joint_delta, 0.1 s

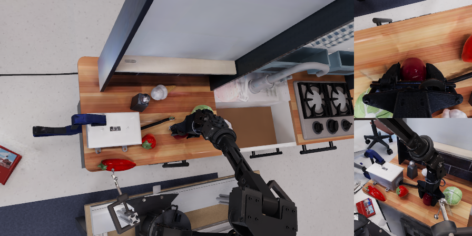R joints -22 10 40 -1 39 -10, 232 -93 127, 0 0 -100, 19 98 0, 40. Camera 158 247 800, 15 -43 -89, -10 -90 42

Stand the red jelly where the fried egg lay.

R499501506497493503487
